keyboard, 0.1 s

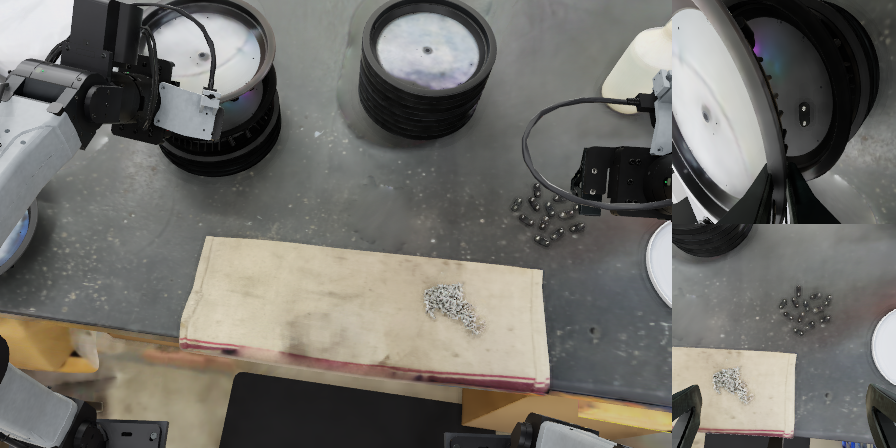R 325 532 297, 0 88 47, 100 2 -5, 98. L -213 624 477, 16 79 59, -20 61 -76, 10. Camera 840, 2 91 42, 100 -2 0

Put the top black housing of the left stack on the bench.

R> a7 f2 w4 i1 q2 l1 L> a5 f2 s12 q1 x10
